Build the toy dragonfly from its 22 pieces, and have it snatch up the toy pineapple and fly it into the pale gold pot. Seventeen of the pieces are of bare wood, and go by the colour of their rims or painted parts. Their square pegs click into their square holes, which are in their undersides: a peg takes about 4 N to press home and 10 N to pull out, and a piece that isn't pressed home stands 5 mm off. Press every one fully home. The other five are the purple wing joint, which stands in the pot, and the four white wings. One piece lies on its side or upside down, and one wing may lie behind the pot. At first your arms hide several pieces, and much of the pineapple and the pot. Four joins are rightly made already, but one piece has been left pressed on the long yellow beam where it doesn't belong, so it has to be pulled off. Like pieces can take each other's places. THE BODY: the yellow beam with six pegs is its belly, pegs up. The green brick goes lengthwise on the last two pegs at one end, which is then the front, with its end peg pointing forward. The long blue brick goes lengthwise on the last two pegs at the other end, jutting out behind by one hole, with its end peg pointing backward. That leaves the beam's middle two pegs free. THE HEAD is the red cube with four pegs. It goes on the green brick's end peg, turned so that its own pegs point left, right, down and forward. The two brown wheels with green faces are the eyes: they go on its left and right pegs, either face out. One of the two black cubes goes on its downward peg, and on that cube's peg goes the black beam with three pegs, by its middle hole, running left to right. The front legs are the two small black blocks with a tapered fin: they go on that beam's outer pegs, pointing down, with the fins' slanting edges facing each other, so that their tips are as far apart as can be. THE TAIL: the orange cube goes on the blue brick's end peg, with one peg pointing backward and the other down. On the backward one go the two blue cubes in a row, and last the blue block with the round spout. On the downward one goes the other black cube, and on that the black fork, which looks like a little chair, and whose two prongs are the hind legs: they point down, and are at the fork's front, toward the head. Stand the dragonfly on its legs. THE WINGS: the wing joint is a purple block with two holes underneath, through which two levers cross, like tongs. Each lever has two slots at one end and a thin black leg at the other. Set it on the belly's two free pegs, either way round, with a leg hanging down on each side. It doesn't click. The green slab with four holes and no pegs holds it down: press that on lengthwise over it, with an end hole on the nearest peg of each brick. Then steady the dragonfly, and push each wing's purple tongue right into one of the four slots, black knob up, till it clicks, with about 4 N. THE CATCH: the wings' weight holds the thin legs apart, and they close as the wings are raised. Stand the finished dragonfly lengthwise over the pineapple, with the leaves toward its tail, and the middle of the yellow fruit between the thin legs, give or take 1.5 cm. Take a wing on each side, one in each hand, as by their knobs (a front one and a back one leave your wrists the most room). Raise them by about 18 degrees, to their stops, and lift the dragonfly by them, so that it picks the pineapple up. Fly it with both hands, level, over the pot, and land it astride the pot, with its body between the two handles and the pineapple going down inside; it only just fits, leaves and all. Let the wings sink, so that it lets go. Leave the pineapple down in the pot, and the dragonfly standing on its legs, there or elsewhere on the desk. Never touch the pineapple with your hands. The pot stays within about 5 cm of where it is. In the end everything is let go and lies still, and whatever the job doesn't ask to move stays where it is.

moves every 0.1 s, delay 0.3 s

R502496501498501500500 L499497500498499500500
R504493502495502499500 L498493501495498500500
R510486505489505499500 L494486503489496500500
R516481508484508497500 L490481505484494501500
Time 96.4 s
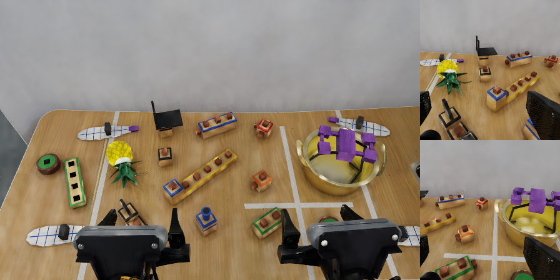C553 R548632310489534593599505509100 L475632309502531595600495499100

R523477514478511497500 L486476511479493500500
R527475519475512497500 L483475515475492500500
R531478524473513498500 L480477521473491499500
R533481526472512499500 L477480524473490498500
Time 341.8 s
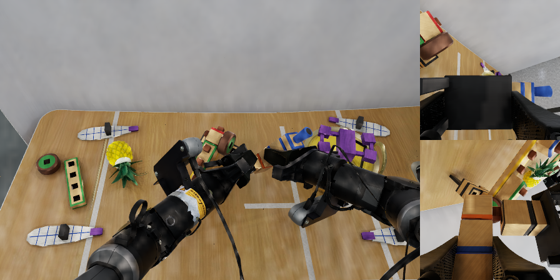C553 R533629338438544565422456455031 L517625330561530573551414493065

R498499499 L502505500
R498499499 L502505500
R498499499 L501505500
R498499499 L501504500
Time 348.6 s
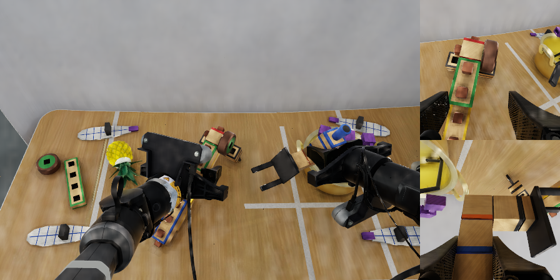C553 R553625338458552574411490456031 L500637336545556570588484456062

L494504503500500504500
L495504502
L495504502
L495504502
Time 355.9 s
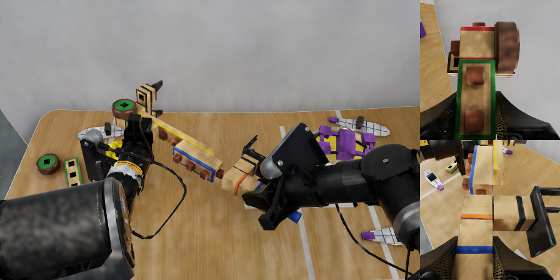C553 R520629318433568529557523579031 L470632358509522597509403521031

R500500505
R500500505
R501500504
R500501502
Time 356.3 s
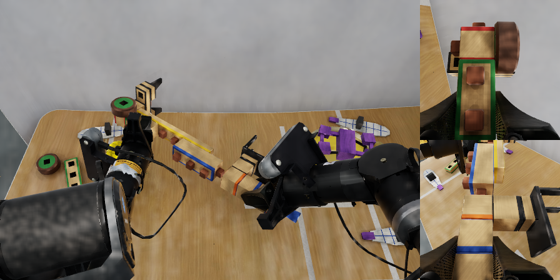C553 R520629318433569529557523579031 L470632358509521597509402520031

hold
hold
hold
hold
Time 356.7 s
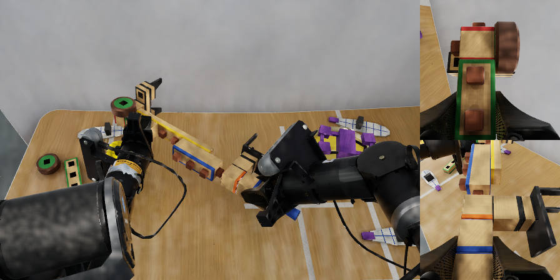C553 R520629319434569529558522579031 L470632358509521597509402520031

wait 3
R499500499
hold
R499501499
hold
R499501499
hold
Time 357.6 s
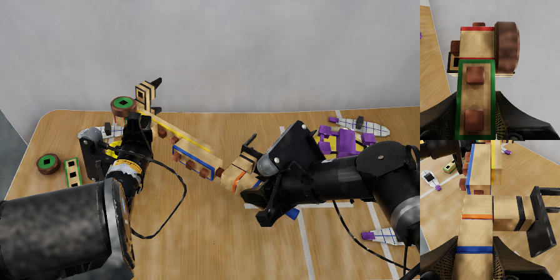C553 R520629319433569529557522579031 L470632358509520598509402520031

hold
hold
hold
hold
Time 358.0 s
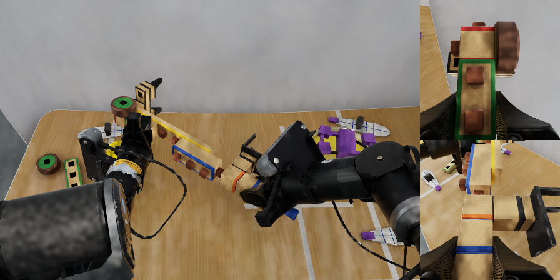C553 R520630319434569529557522579031 L470632358509520598509402520031

hold
R499499500
hold
R498499501
R497499502
R496498503
R496498504
R496498505
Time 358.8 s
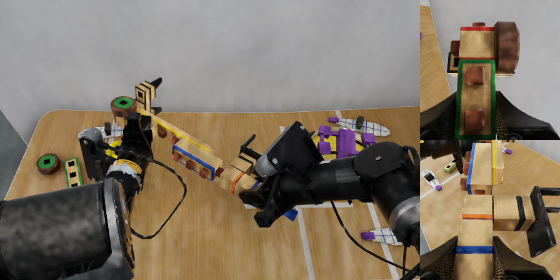C553 R519630319433569529557523579031 L470632358509520598509402520031

R496498506
R497498505
R498498505
R499498504 L502501500
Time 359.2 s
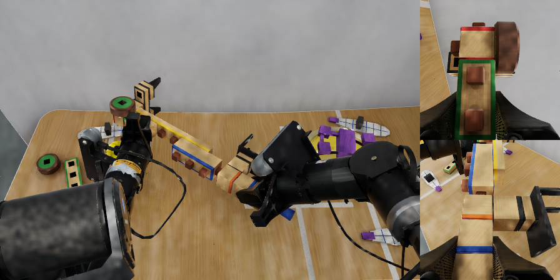C553 R518630319434569529558522579031 L469631359508520598509402519031

R499498504 L502501500
R499498503 L502501500
R499499503 L502501500
R499499503 L502501499
R499499502 L502502499
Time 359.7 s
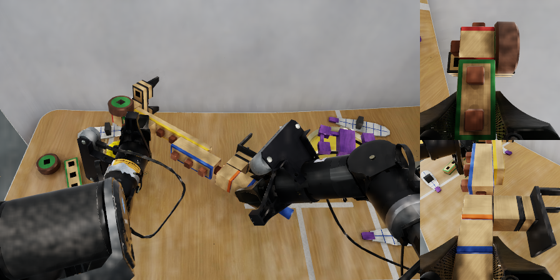C553 R518630320434569529558522579031 L469631359507520598509402519031

L502501499
L503501499
L503501499
L503501499
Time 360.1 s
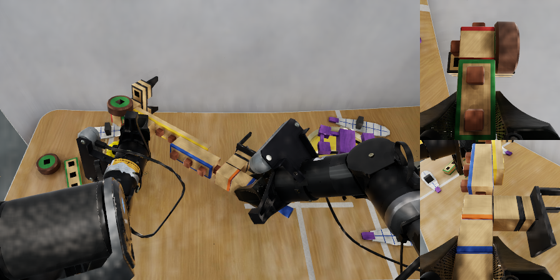C553 R518630320434569529557522579031 L468631359507520598509402519031

L503501499
R503499498 L502501499
R507500495 L502501499
R508500494 L502501499
R507500493
R506501495 L494499501
R505501496 L493499501
R504501496 L494499501
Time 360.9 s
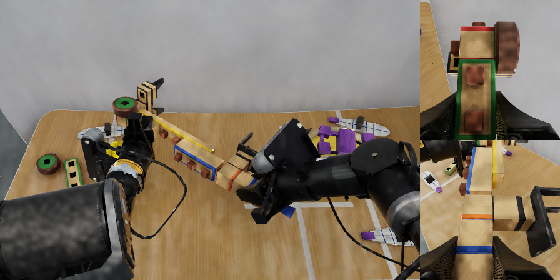C553 R518629320433569528557523579031 L471632358510521597508402520031

R504501496 L495499501
R504501496 L496500501
R503501497 L496500501
R502501498 L497500501
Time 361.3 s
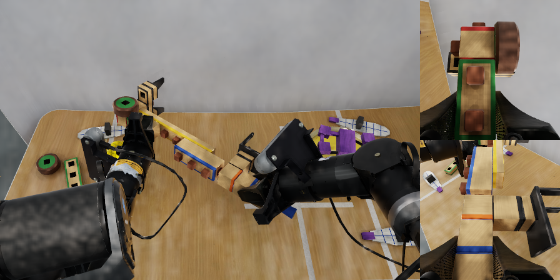C553 R519629319433568528557523579031 L471632358510520597508402520031

R501502497
R500502497
R500502497
R500502498
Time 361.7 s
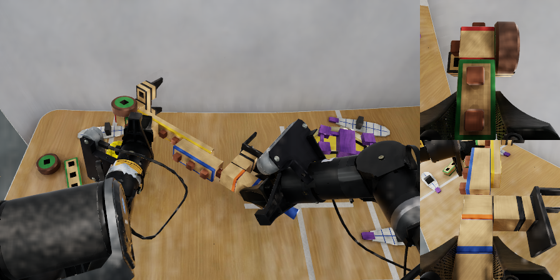C553 R520629319433568530558522578031 L470631358509520598511402519031

R499501498
hold
hold
hold
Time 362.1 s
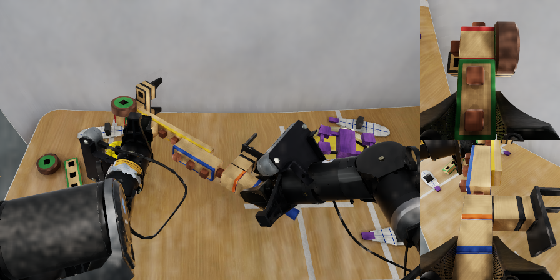C553 R520629319434569530558522579031 L470631358509520598510402519031

hold
R499501500
R498501501
R497501502
R497501504
R497501506
R498500508
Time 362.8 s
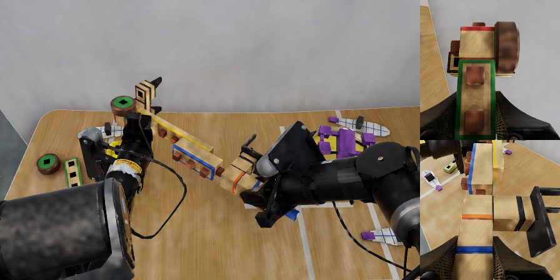C553 R520629318433569529557522579031 L470631359509520598509402519031

R498500509
R497499510
R498499510
R499499509
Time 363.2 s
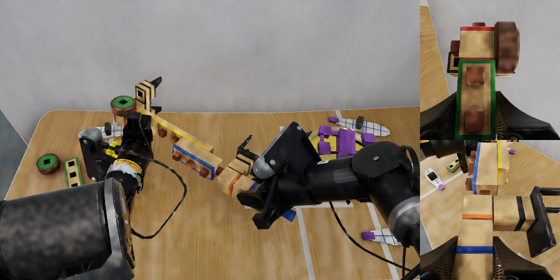C553 R518630318433569527556523580031 L470631359509520598509402519031

R500499508
R500499508
R500499508
R500499508
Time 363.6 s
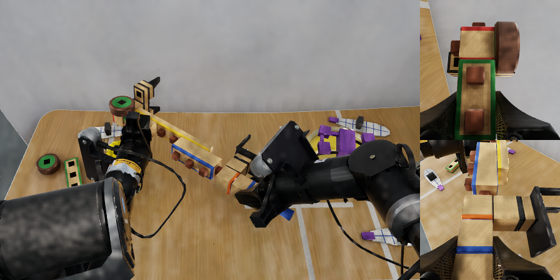C553 R518630319433569527556523580031 L469631359508520598509402519031

R500498506
R500498506 L502499499
R501498505 L502500499
R501499504 L502500499
R501499504 L503500499
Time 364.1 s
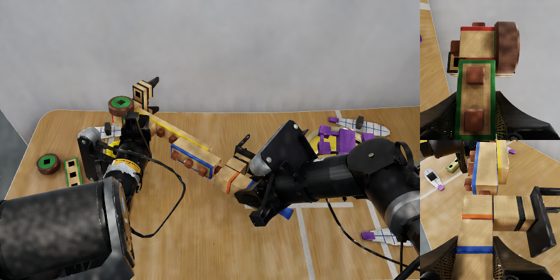C553 R517630319433569527556523580031 L469631359507520598509402520031

R501499503 L503500499
R501499503 L502500499
R501499502 L502500499
R500499502 L502500499
L503500499
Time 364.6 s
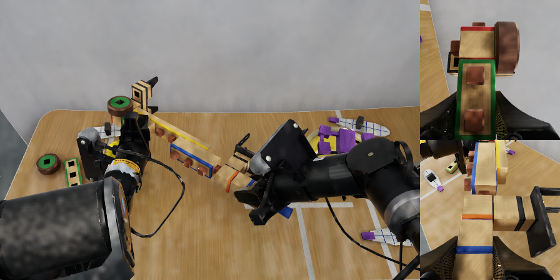C553 R517630320433569527556523580031 L468631359507520598508402520031

L502500499
L502500499
L502500499
R504500498 L502500499
R507500495 L502500500
R508500494 L502500500
R506500492
R502501490500497500490
R499501488499496501490 L497499500
R498501488499496501490 L496499500
R498501488498496501490 L496499500
